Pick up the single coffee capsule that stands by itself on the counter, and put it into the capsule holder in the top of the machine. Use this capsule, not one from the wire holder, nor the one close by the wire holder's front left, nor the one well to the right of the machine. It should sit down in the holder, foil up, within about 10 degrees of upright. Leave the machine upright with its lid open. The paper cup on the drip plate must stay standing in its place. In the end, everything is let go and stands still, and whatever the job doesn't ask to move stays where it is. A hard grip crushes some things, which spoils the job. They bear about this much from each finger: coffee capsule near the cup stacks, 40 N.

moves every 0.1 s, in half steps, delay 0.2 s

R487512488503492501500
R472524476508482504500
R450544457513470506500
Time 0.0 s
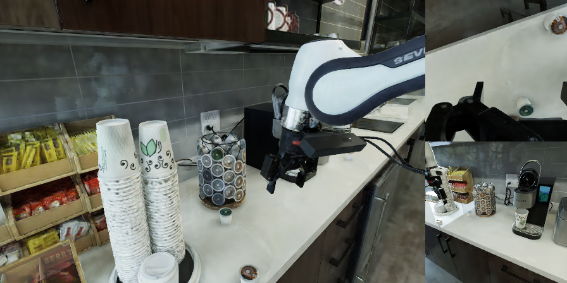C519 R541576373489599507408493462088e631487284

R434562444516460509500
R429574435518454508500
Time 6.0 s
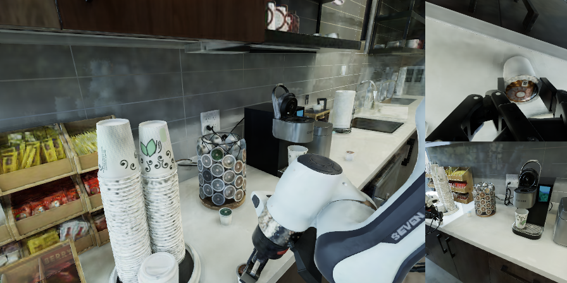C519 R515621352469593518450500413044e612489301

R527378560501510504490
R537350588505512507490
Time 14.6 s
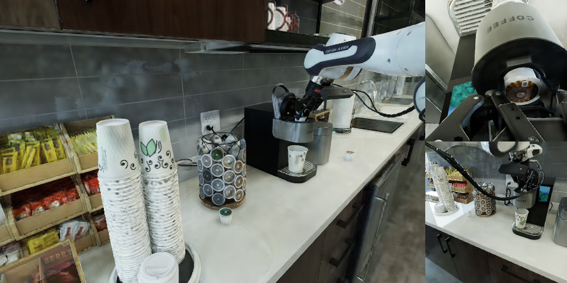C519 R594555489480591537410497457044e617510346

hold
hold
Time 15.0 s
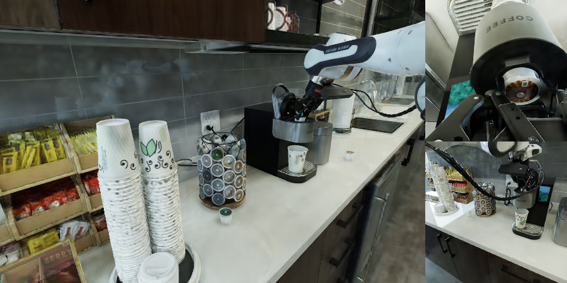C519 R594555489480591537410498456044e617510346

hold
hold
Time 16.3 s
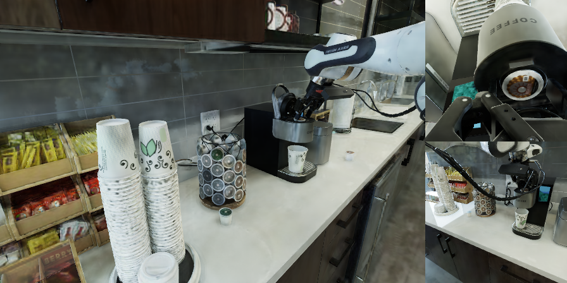C519 R595555489481591537410499457061e617510346

R496498500
hold
hold
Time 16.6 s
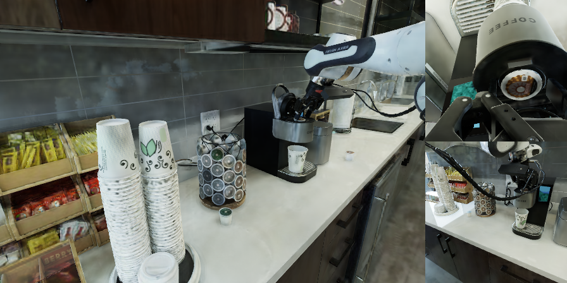C519 R595555489481591537410499456061e617510346

hold
R501478497
R502456495
R512426476500500500527
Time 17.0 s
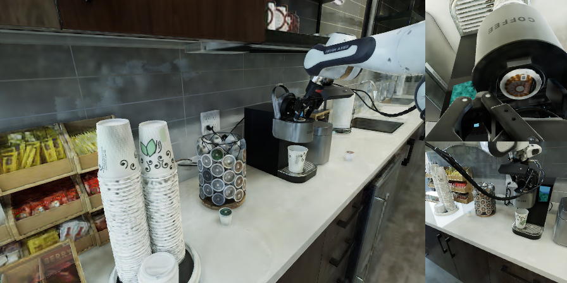C519 R595555489481591537410499456061e617510346

R522404457498500501527
R526424460497500499524
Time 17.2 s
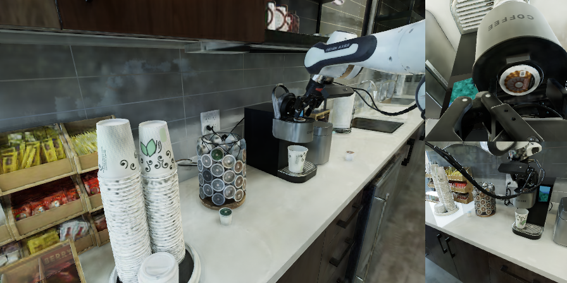C519 R595552489480590538410499456063e617509345

R523452470497502499515
R516484485497502497507
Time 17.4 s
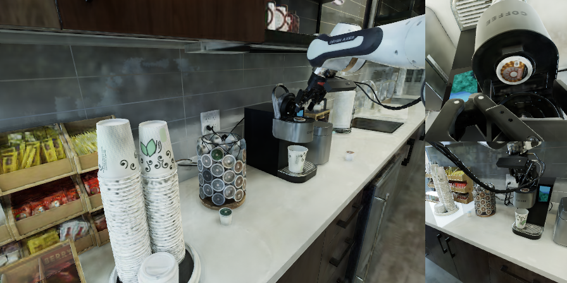C519 R595546486479590539410498456077e618507343

R511508494
R510516498495502498500
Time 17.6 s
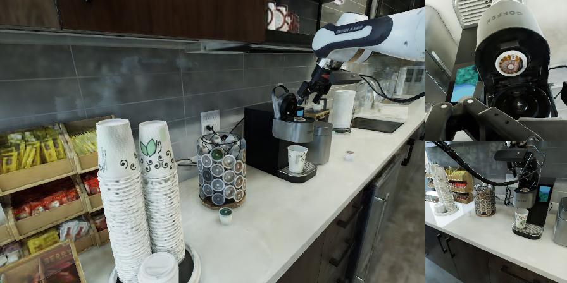C519 R596540484479590539411498455088e619505341

R508514499
R506510500
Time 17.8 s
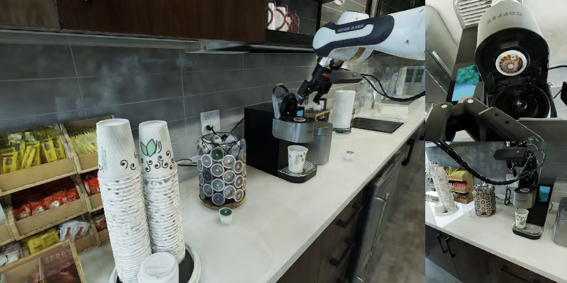C519 R597540484479590539411498455088e619505341

R505504502
R503502503
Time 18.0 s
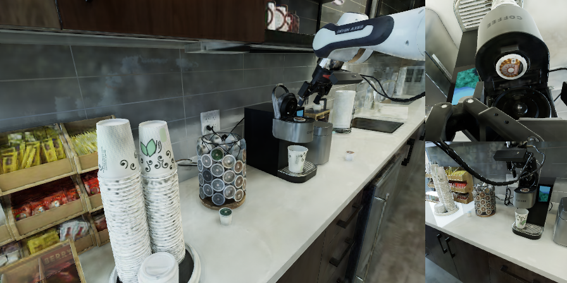C519 R597541483479590538411498455088e619505341

R501500504
R501498504
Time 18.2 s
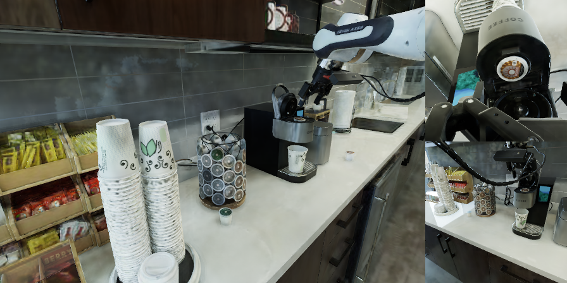C519 R597542483480591537410498456088e619505341

R500498504
R500498504
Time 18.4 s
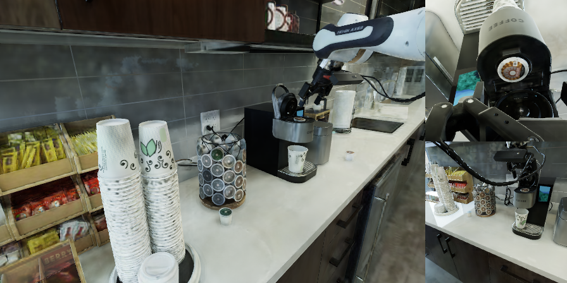C519 R598542483480591537410498456088e619505341

R500496504
R499496503
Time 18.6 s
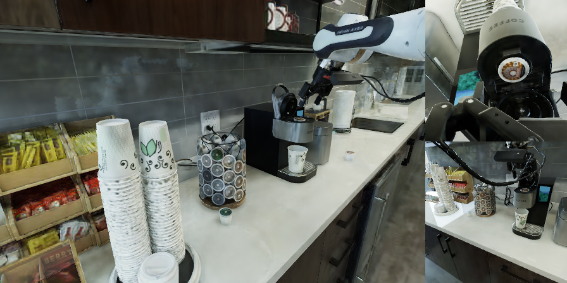C519 R598542483480591537410498456088e619505341

R499498503
hold
hold
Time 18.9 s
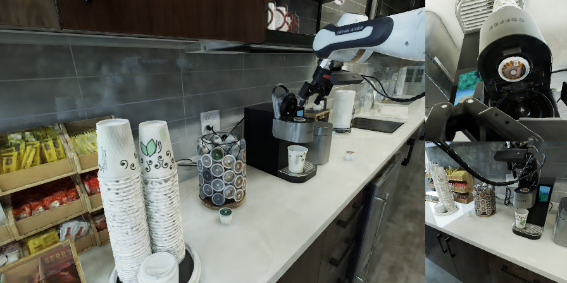C519 R598542483480591537410498456088e619505341

hold
hold
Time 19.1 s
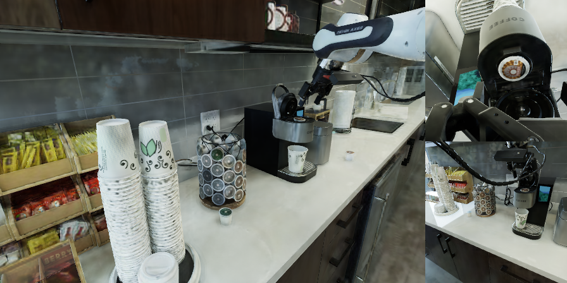C519 R598542483480591537410498456088e619506341

hold
hold
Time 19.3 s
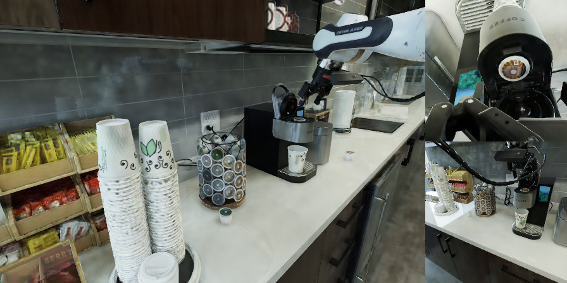C519 R598542484480591537410498456088e619506341

hold
hold
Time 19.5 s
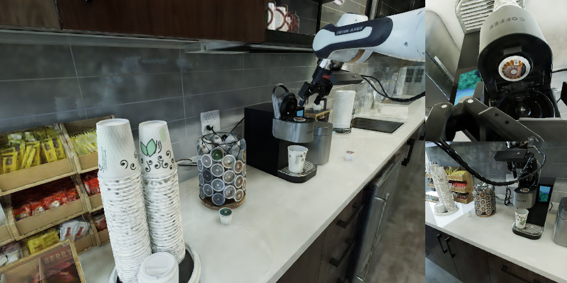C519 R598542484480591537410498456088e619506341

hold
hold
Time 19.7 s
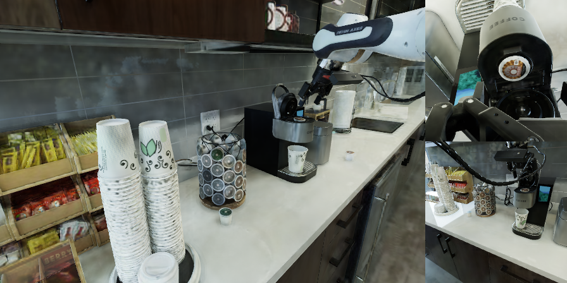C519 R598542484480591537410498456088e619506341

hold
hold
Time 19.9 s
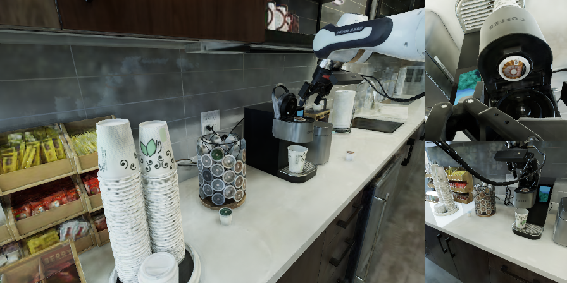C519 R598542484480591537410498456088e619506341

hold
hold
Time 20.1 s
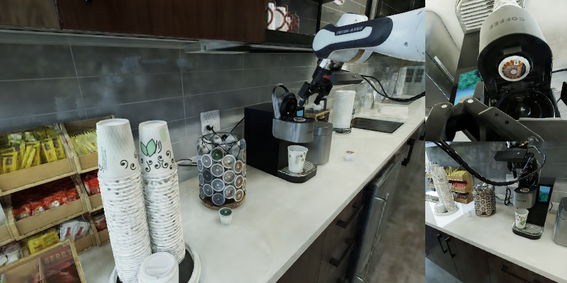C519 R598542484480591537410498456088e619506341

hold
hold
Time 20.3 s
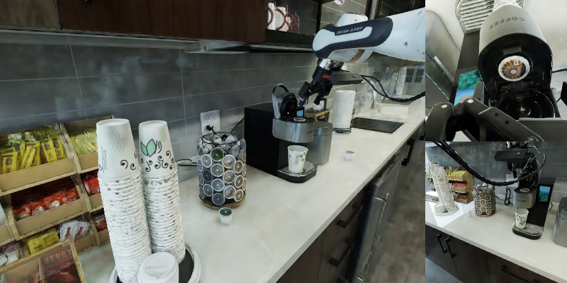C519 R598542484480591537410498456088e619506341

done
